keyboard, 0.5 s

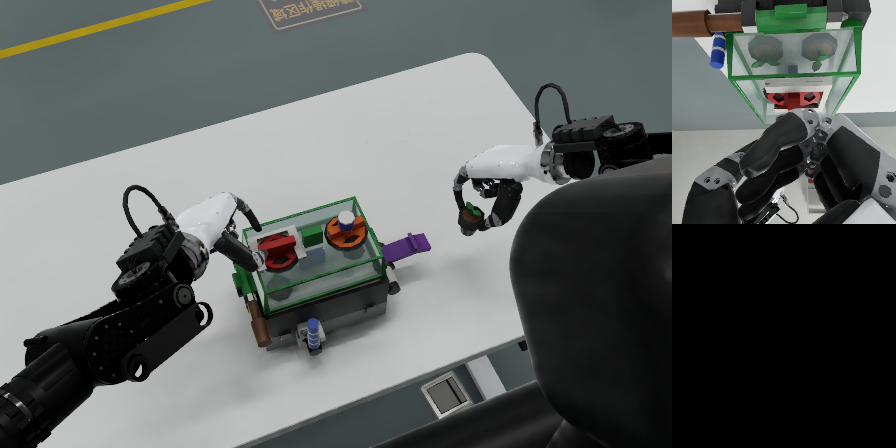R 201 819 567, -55 73 -40, -56 4 83, 36, tips -68 110 187, -75 170 205, -73 119 151, -92 124 140, -112 129 130. L -100 753 483, 76 61 21, -27 0 96, 32, tips 49 112 185, 52 180 196, 53 126 143, 74 131 135, 94 134 126. Camera 968, 0 83 56, 100 0 0

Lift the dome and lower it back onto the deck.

R> a38 r14 w1 i1 x36 L> d36 f5 w18 i1 e3 j6 z3
